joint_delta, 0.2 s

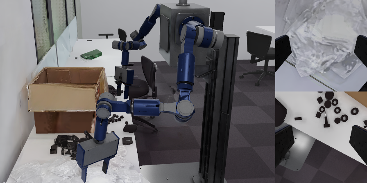R joints -66 49 42 -120 45 91 30, 348 -263 158, 10 13 -99, 44 -89 -7, 76. L joints -102 -54 104 -87 -49 80 50, 508 509 127, 15 -22 -96, -85 -53 -1, 86. Torso joints 646. Base. Camera 459 1603 867, -10 -93 -34, -99 11 0

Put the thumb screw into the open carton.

R456496470544437417426501 B500500500
